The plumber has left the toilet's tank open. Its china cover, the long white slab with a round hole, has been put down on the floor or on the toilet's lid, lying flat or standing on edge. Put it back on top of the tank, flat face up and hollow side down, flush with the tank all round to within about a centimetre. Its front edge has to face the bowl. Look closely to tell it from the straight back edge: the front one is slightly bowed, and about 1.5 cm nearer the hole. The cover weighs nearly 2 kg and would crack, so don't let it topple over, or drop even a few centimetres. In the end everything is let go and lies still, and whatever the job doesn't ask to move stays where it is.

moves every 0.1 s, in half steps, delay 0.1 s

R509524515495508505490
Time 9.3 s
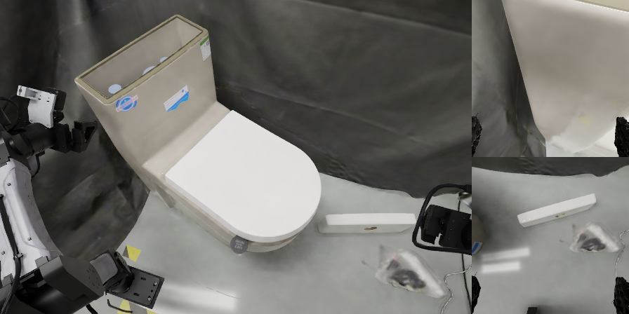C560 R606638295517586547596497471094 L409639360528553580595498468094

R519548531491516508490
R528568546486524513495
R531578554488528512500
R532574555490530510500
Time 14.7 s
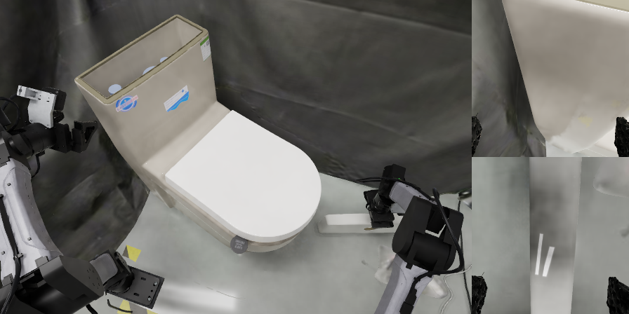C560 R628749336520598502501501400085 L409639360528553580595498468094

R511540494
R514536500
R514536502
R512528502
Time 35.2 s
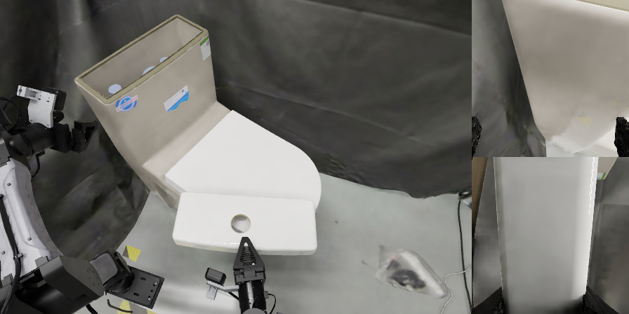C560 R508672297490503599496400503038 L409639360528553580595498469094

R544530495502524498490
R544530495499524494490
R544530495499524494490
R544530495499524494490
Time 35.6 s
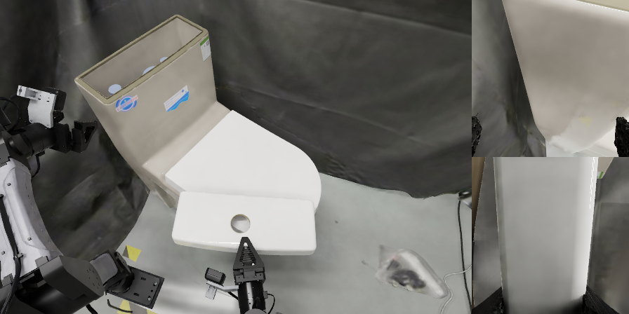C560 R508673297490502599497400501038 L409639360528553580595498469094

R544530495499524494490
R544530495499524494490
R544528497497524494490
R544528497497524494490
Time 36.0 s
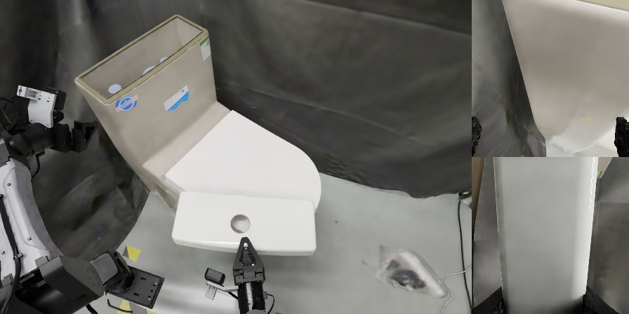C560 R508673297491501600497400500038 L409639360528553580595498469094

R542528499497524494490
R542526499497522494490
R541526501495522495490
R539526502495520495490
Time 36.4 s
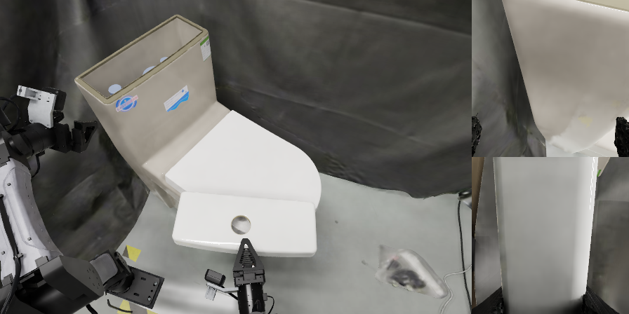C560 R509673296491500600497400500038 L409639360528553580595498469094

R539526502495520495490
R539526502495520495490
R539526505495520493490
R540526509494520489490
R541526513496518487490
R539526516495518483490
R539526514495518483490
R537526514495518483490
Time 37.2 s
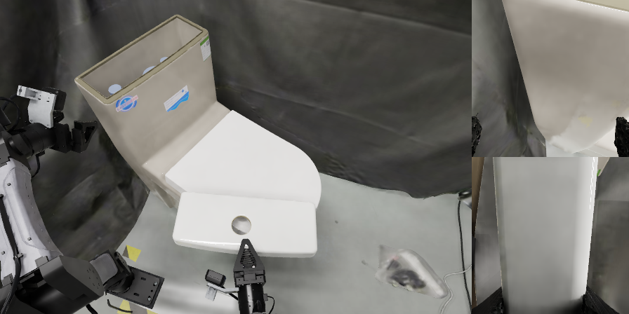C560 R509673296491500600497400500038 L409639360528553580595498469094

R537526514495518483490
R537526514495518483490
R537526514495518483490
R537526514495518483490
R537526514495516485490
R535526512495516485490
R530526507495514485490
R521526503493510485490
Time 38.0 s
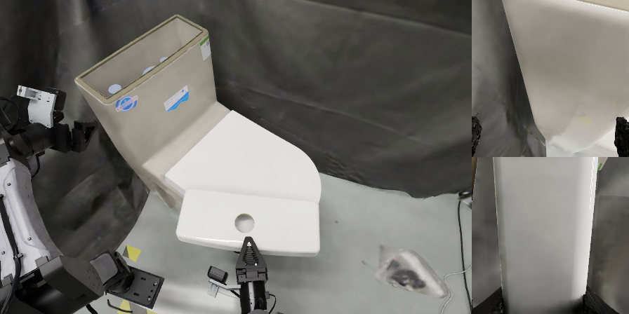C560 R511673298495499600496400499038 L409639360528553580595498469094

R518526501493508485490
R518526501493508485490
R508516501497504492533 L520500484500500510474
R498504498500500500533 L537502467501498520474
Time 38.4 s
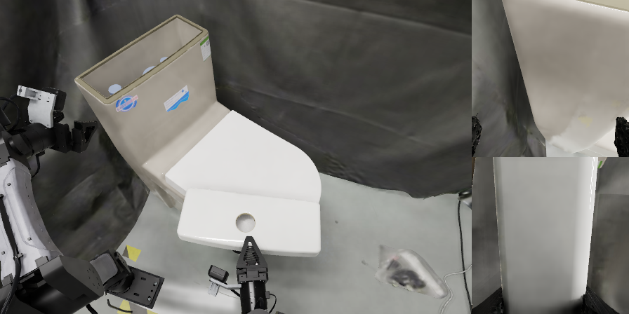C560 R511673298496499600498400499041 L409639360527554580595499469082

R495506497500498498529 L559504453503500528486
R474510488498486486500 L570502446506500534500
R467518485496482478500 L561504451505498532500
R465522473495478472500 L556512460507498529500
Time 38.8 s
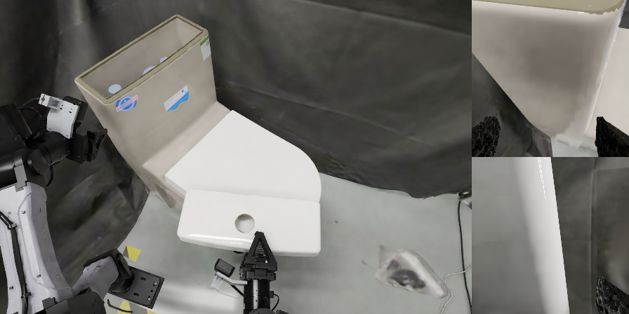C560 R516670298504497600510401496070 L423638352524554581592515463068

R463522464495474470500 L552516469509500527500
R460520454495470468500 L556514472513502526500
R459514462495472470500 L528504485512496520500
R463506451498472474500 L527498491517496517500
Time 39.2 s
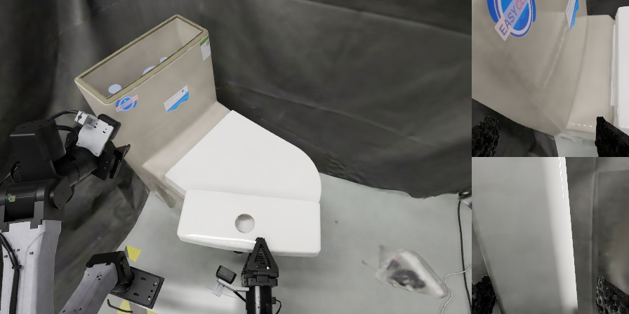C560 R516672295502497600508400497070 L435641346525555580586526455068

R467504439497468472500 L534498494521498517500
R467504426497466470500 L551502491523504518500
R480482430499470472500 L555492489527506516500
R491468437499474468500 L548484494533502515500
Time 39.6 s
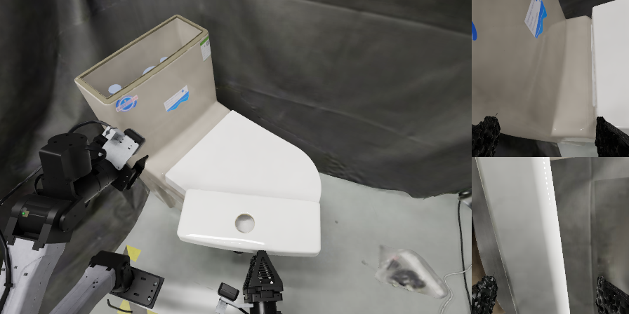C560 R516669286494497600513401498070 L447643341530551581576538448068

R502464439499476460500 L546484496533500513500
R509458456501482455500 L547484492534500508500
R512462474502488449500 L547480490536498506500
R514462487501490445500 L547478488535498504500
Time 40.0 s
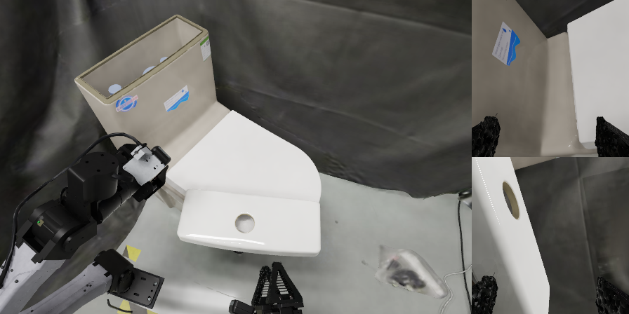C560 R523657280494497600523403498070 L460644336537544582565551443068

R496480489502486443500 L522476500528492499500
R497474496501488445500 L520472497530490497500
R501468506501492445500 L526474487532494499500
R514452512502496451500 L548480470535504500500
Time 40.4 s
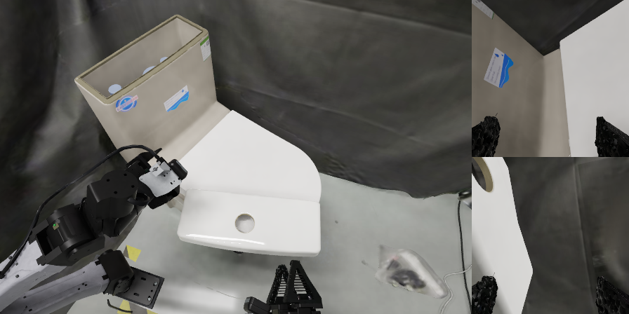C560 R530652280499498600520402498070 L468644332541536584559559446068

R503464508500492453500 L526478483526498500500
R506474511500494449500 L517476483528494499500
R513476518497498448500 L522474474530496499500
R531470525496504450500 L541482455535504502500
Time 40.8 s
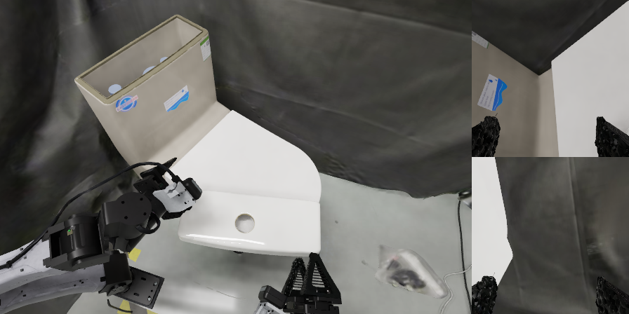C560 R540646283509498600520402496070 L476643325548527583553567448068

R511474516496496454500 L522484474526498500500
R511484516492496453500 L514480475526494498500
R515494518490498453500 L519484466526494500500
R533490525488506455500 L535494443529502505500
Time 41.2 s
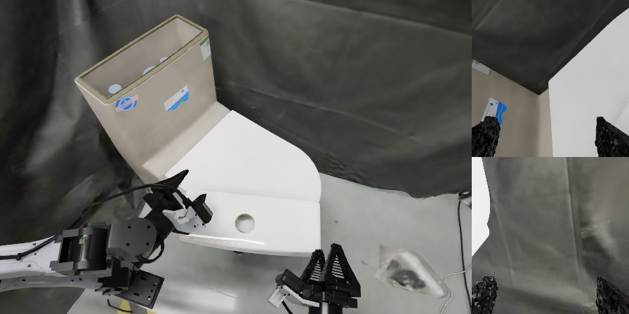C560 R549642286522499597517402495070 L483642317554517582548573452068

R517490519489498459500 L524498461523498504500
R515496518487496460500 L514496465523494504500
R519502519483496462500 L513494457523496502500
R532502523482500465500 L522498437525502504500
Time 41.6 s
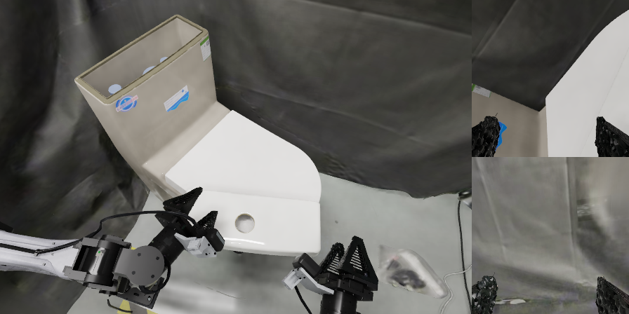C560 R560641288537499593514401494070 L489643307560511579541581457068

R516500522482492467500 L515502455521498505500
R512508522480490467500 L511508460519494507500
R514514524476490468500 L513510455519496507500
R529514528475494470500 L516518440522500508500
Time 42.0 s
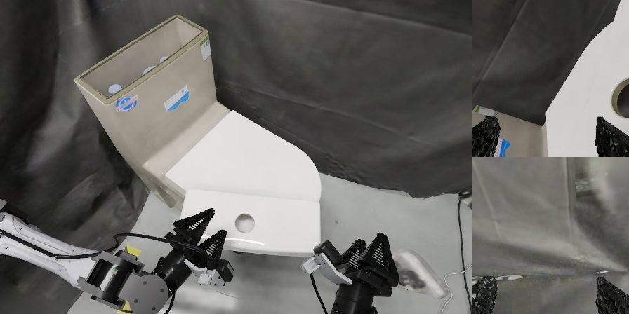C560 R571640290551500586514401492070 L495646297565507576533587464068

R512512524473488472500 L509516458517496507500
R514516524472486476500 L506526466518494509500
R520522525468488479500 L507534468518492511500
R537526526464492482500 L513552457523494516500
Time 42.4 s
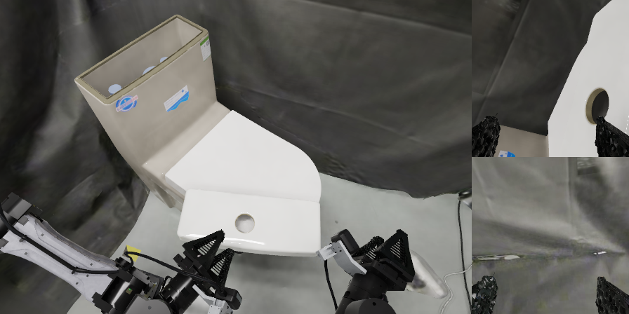C560 R582640291562501578512401492070 L499651288567504574525593472068

R541530526461492486500 L513562467524492520500
R531532525460488491500 L506558485521490517500
R521536527460484493500 L500544498516490511500
R507540529458480493500 L498536500512490508500
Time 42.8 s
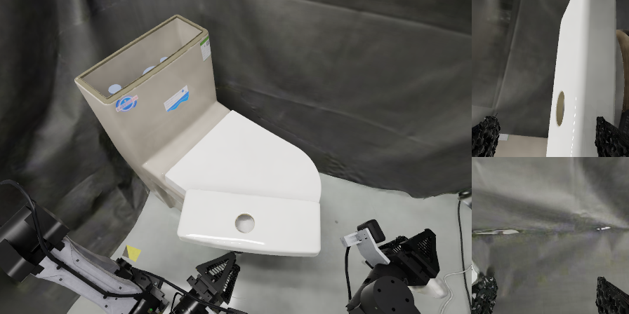C560 R595641291573505568513401493070 L503663282567502574511598487068

R489536528460474493500 L494518501507492503500
R472528527464468492500 L492516503505492503500
R465522522468466491500 L489520506505494505500
R465520520470468491500 L491528508507494507500
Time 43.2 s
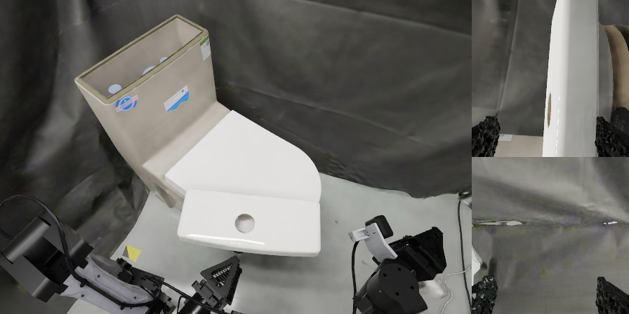C560 R597643292574508567514401497070 L504665282566501575510599490068

R468520518470470491500 L491530508508494509500
R468520516470472491500 L491528506508494509500
R472520515470474491500 L491520508505494507500
R476524512472478491500 L491522508505494507500
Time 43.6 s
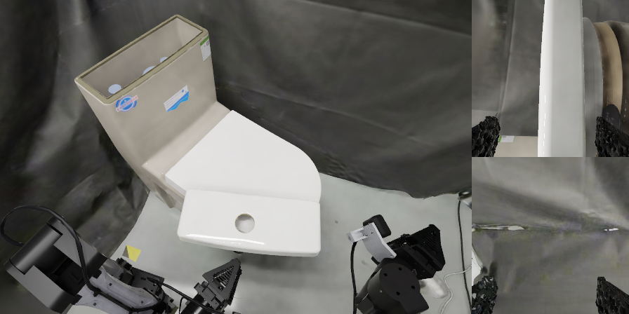C560 R596642293571510570513401500070 L505669281566501575506600493068

R481526509476482492500 L491524508505492507500
R485524505481488493500 L490522510505494507500
R490518504487492496500 L488514510505494505500
R496512501491496497500 L488508510503494504500
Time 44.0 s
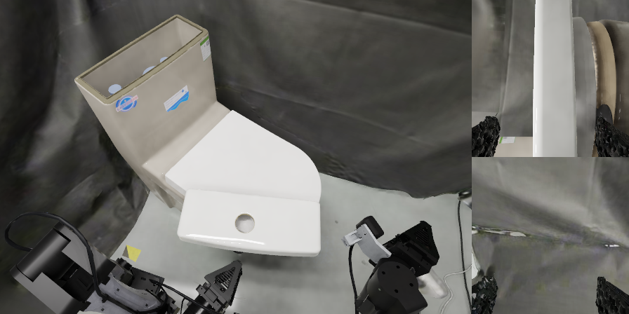C560 R594645294566514573510401510070 L505671281566501575504600495068

R500504498 L489508508502494502500
L489510508503494504500
L489510508503494504500
R504496499 L489506508501494504500
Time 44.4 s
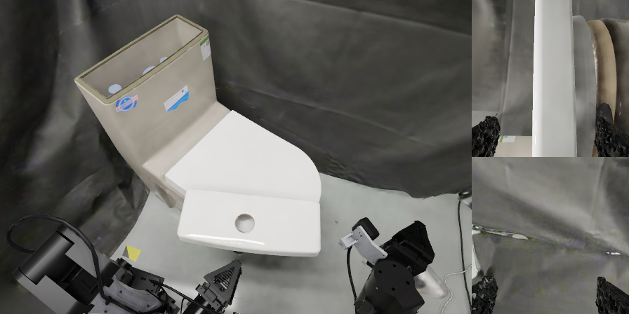C560 R593646294565516574509401514070 L504671282565501576503600496068

R504496499 L493504505
R504496499 L496504503
R502496500
R502496500
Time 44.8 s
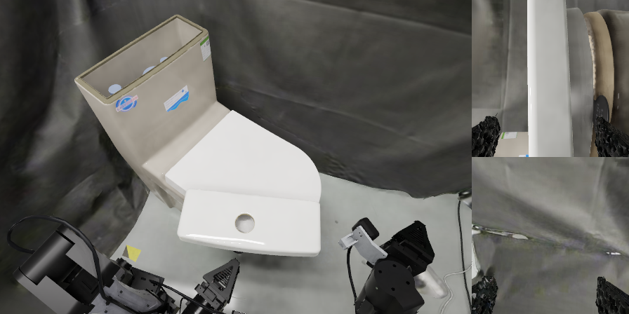C560 R593646294565516574509401514070 L504672282564502577501600497068

R502496500 L500494500
R504496497 L500496500
R502496498
R502496500
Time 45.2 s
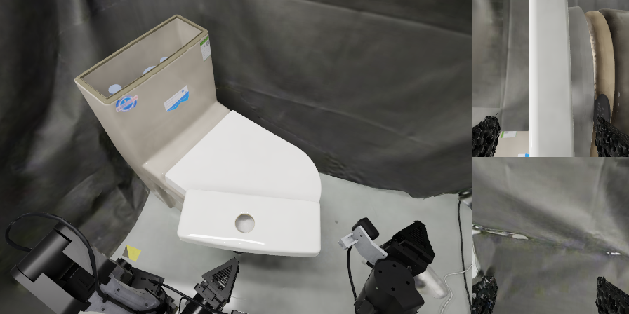C560 R593646294565516574509401514070 L503672283564502577502600496068

hold
R502496500
R502496498
R502496498
hold
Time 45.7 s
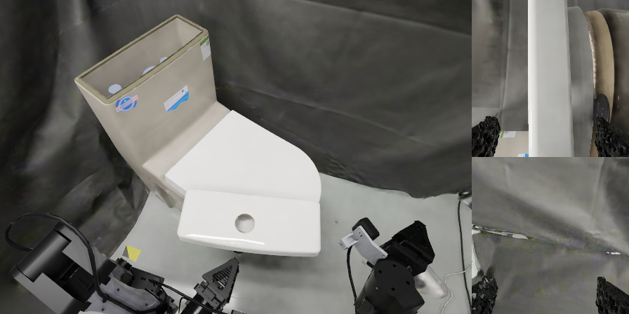C560 R593646294565516574509401514070 L503672283564502577502600496068

hold
hold
hold
hold
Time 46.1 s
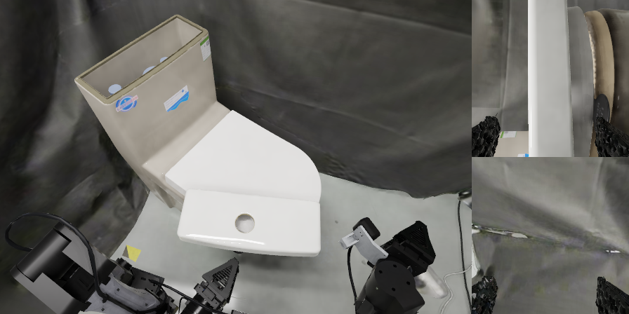C560 R593646294566516574509401513070 L503672283564502577502600496068

L502502514502492498500
L501504530502484498500
L504508546502484500500
L505506554502486500500
L506502548502492498500
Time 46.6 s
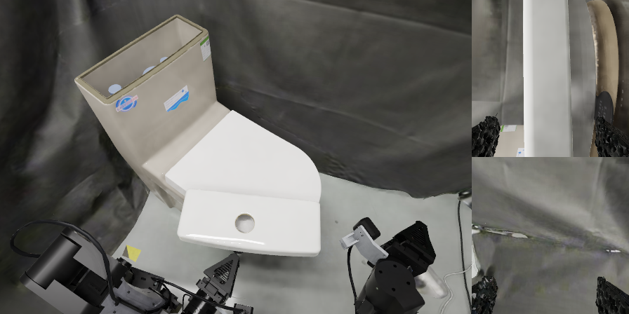C560 R593646294566516574509401513070 L503673289557501582503600497068

L507502527
L511506518
L511510516503508506500
L511512518503506506500
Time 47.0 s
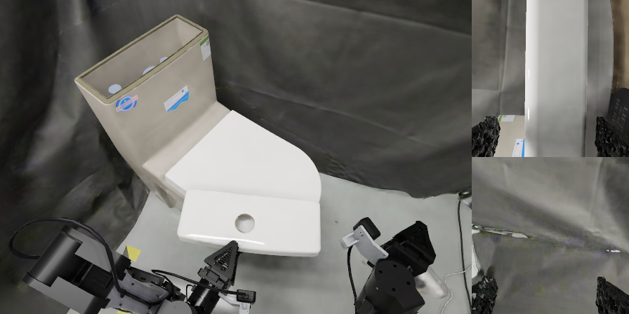C560 R593646294566516574509401513070 L504672293554500584506600496068

L509512517503508506500
L509512515503508506500
L509512515503508506500
L509510517503508504500
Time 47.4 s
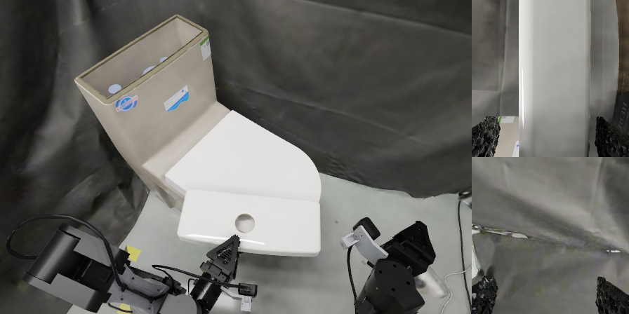C560 R593646294566516574509401513070 L504672296553500584505600496068

L506510511503508504500
L505508505503508504500
L504508499501508504500
L504506499500506502500
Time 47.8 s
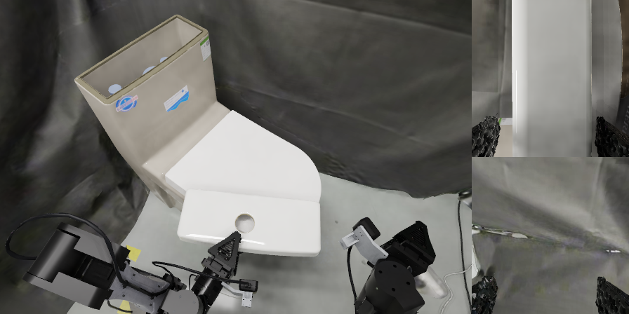C560 R593646294566516574509401513070 L505672298554500584504600497068

L502508500500506502500
L504508499501506504500
L502508502
L502506502
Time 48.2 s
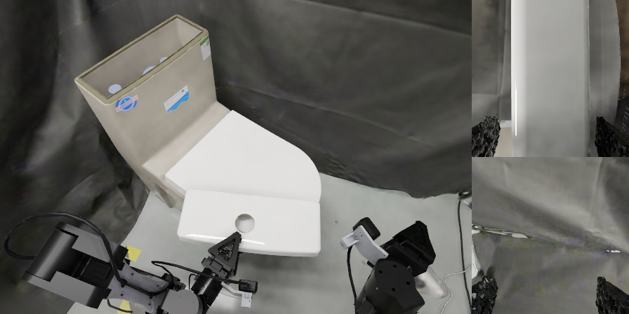C560 R593646294566516574509401513070 L505673297556501583503600497068

hold
hold
hold
hold
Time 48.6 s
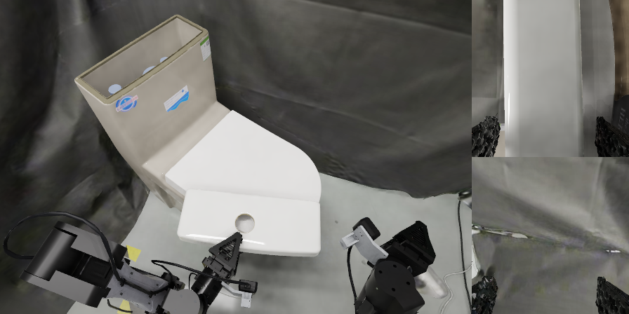C560 R593646294566516574509401513070 L506673297557501582502600497068

hold
L498498500500498498460
L498498500500500498460
L498498500500498498460
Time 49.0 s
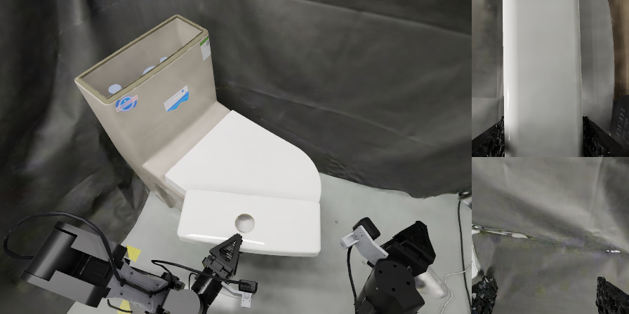C560 R593646294566516574509401513070 L506673297557501582504600496039

L498506500502498502461
L498504500502498502461
L498504500500498502461
L498504500
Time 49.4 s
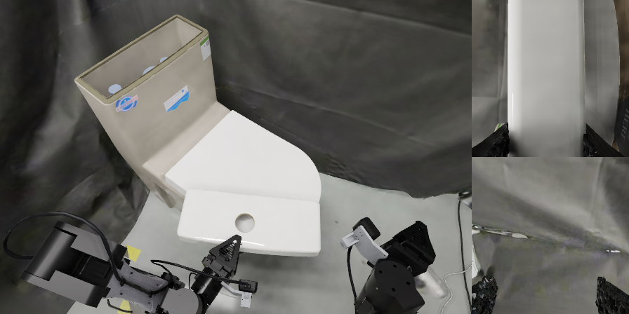C560 R593646294566516574509401513070 L506673297557501582504600497039

L498504500
L500504500
L500504500
L500504500
L500504500
L500504500
L500504500
L494484501500500498490
L490464502499500494490
L477434506496500490490
L465406510496498487490
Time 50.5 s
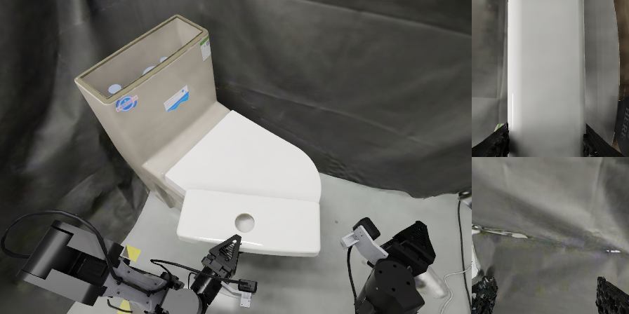C560 R593646294566516574509401513070 L505672298557502582502600497039

L456372530497490480490
L457342548495480472490
L472354539495482468490
L480336562496470462490
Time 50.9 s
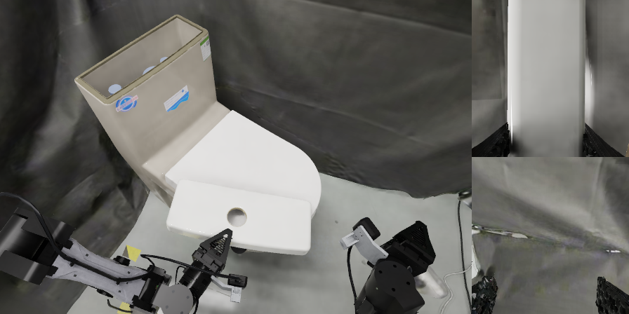C560 R593646294566516574509401513070 L499667302555505583492600499038

L490346548495474456490
L494352534494480452490
L486328549495472448490
L487330541495476446490
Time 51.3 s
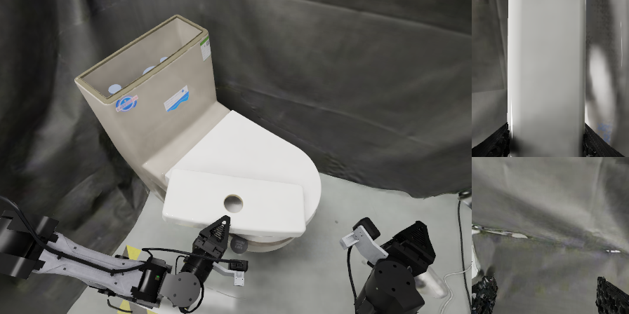C560 R593646294566516574509401513070 L498665307549507587487599500038

L486334535495478444490
L481344521496482438490
L482346511495484436490
L484346511495486436490
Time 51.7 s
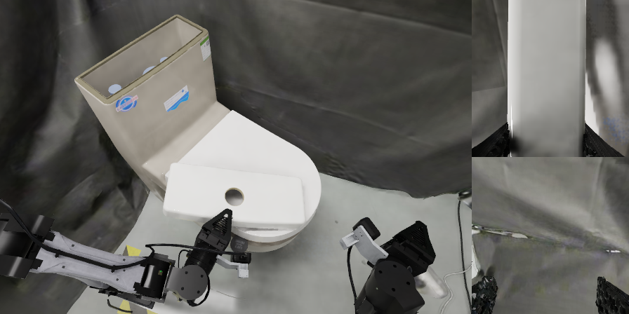C560 R593646294566516574509401513070 L499663310545508589483599500038

L484346511495486436490
L482350511495486436490
L482358511493486432490
L474336541492474428490
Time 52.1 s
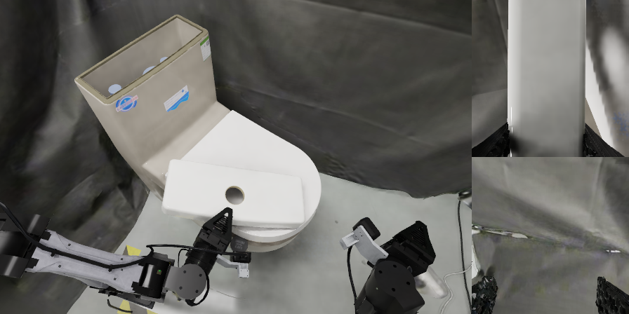C560 R593646294566516574509401513070 L498659311544506590478598504038

L480352540490476429490
L478348561493470434490
L474358571499468445490
L478360583503470459490
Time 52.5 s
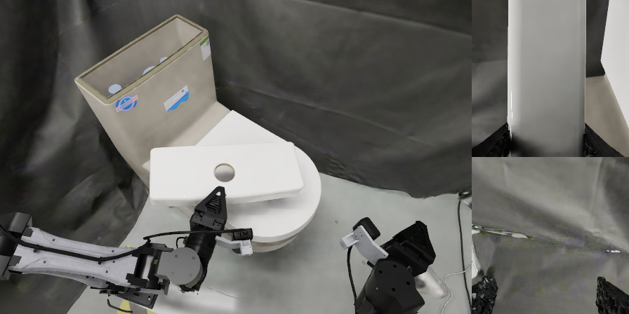C560 R593646294566516574509401513070 L493642320524501597493600501038

L480360585507474468490
L490366583508480476490
L500376581509486484490
L512386583511492492490
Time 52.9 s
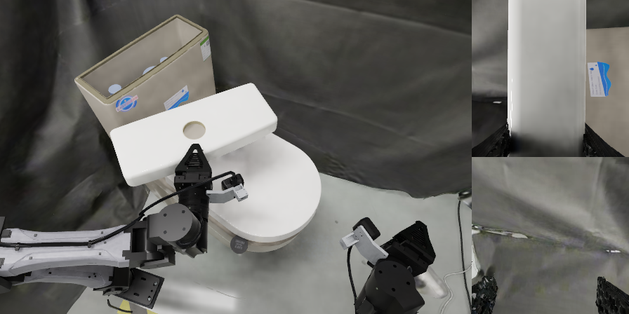C560 R593646294566516574509401513070 L479622335490499600500600501038

L523400589511500496490
L529410597514504500490
L538426595514512498490
L544438592516518497490
